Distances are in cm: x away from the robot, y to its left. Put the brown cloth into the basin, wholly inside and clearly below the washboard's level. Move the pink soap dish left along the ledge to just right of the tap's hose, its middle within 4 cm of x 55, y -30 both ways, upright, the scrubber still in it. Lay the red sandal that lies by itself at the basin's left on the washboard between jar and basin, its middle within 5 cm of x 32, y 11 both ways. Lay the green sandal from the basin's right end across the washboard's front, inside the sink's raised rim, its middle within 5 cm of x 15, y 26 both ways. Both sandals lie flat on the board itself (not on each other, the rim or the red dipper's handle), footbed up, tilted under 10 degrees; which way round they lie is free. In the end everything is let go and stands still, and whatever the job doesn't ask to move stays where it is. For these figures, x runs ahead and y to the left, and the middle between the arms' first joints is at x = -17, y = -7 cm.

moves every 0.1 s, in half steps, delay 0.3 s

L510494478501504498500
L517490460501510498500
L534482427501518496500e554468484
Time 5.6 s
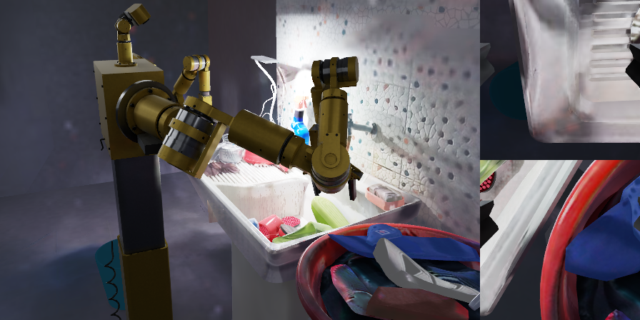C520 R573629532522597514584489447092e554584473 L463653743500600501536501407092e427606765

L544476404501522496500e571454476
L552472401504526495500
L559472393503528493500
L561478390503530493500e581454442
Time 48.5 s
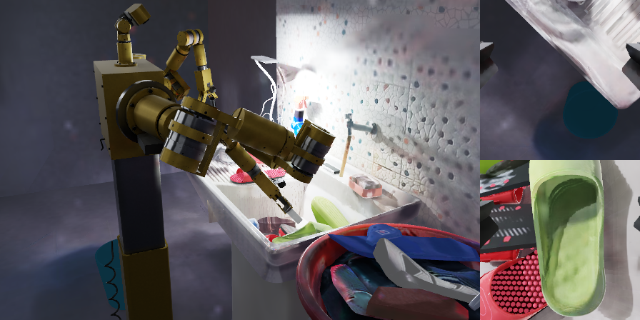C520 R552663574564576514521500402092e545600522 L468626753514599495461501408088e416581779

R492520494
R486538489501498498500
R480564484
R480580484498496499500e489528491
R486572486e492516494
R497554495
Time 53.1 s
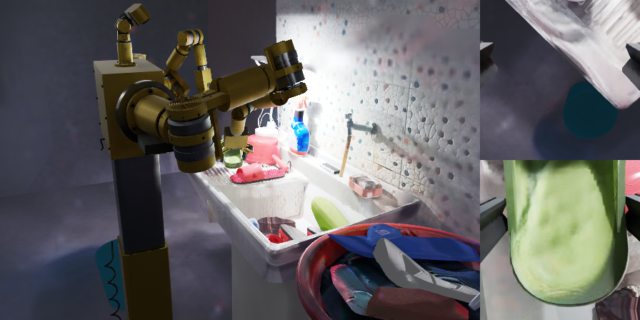C520 R494645663491572569599498515079e537550546 L468626753514599495461501408088e416581779

R444548575499484504490e438612550
R449566556499490507490
R468578533499496504490
R480582515
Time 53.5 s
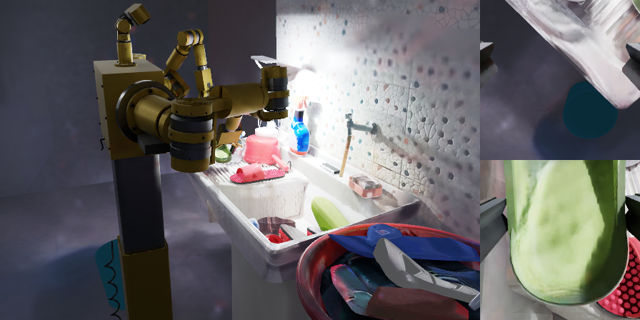C520 R481650687478571567594497534078e526570559 L468626753514599495461501408088e416581779

R488566506
R490550502
R494536501e484538497
R496528499e488534496
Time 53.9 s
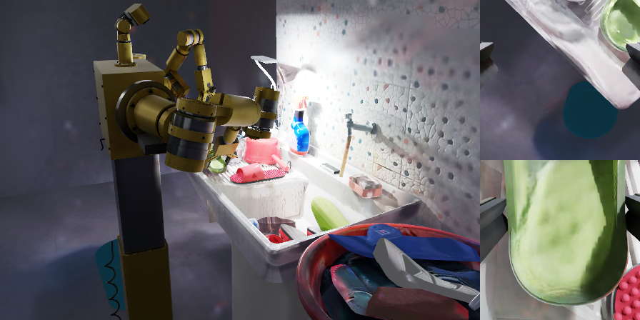C520 R477663691475571566593499536078e518583563 L468626753514599495461501408088e416581779

R494514498
R496506499
R500502500500500500514
R500500500500500500511
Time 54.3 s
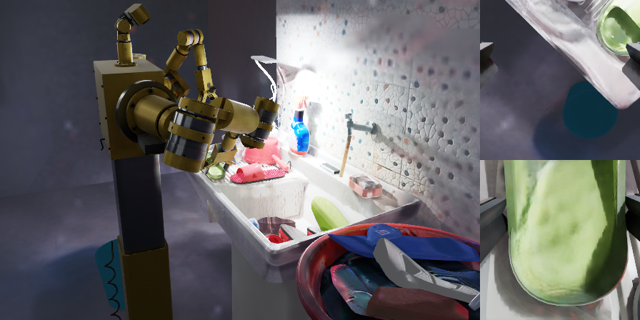C520 R476670691475571566593499536078e515590564 L468626753514599495461501408088e416581779

R502500501500500500510
hold
hold
hold
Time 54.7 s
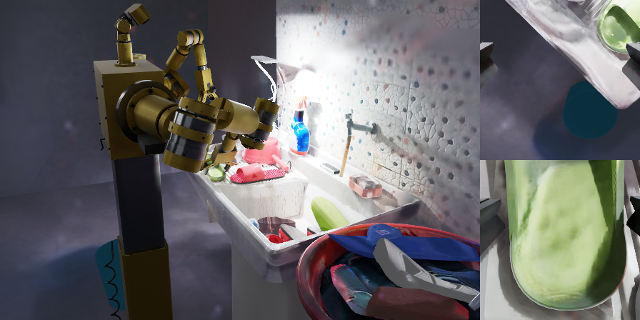C520 R476670691475571566593500536086e515590563 L468626753514599495461501408088e416581779

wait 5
R503474493
R507448485
R534422461497506497500
R553406438494512498500
R576408423495514493500e584416444
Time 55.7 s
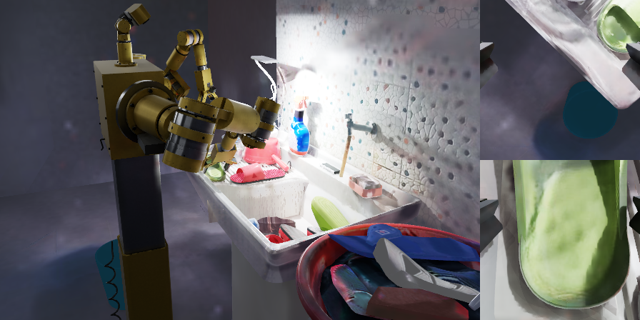C520 R475667690474571566593501536088e517588562 L468626753514599495461501408088e416581779

R587418416492518494500e573424438
R585420414492520494500
R582422418492520494500
R565442436494514495500
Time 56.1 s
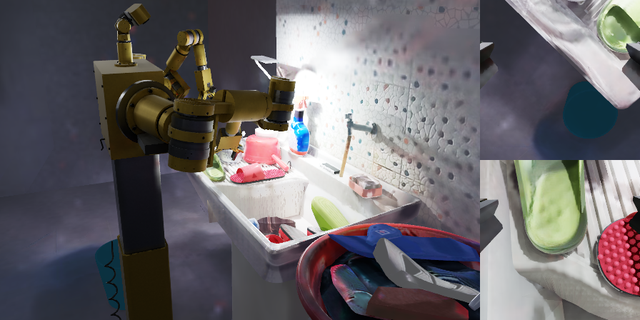C520 R485651676481574564596502527088e531572554 L468626753514599495461501408088e416581779

R547456458497510497500
R522478479e512490482
R509494495e505504494
hold
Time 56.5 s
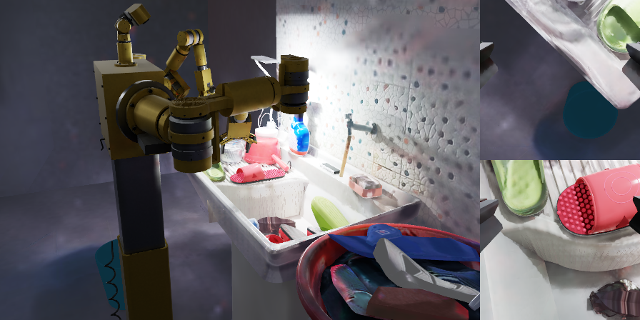C520 R499637660491579561599500514088e541558544 L468626753514599495461501408088e416581779

hold
hold
hold
hold
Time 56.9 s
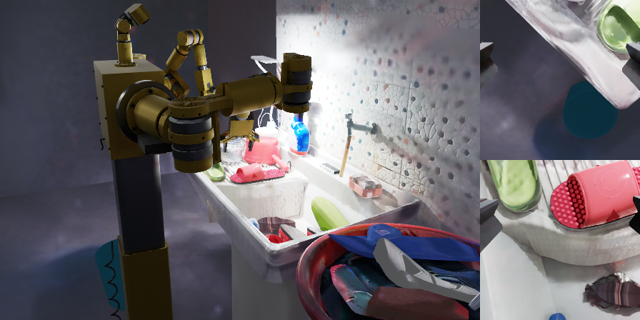C520 R500635660492578562599500513088e542557542 L468626753514599495461501408088e416581779

hold
hold
hold
hold
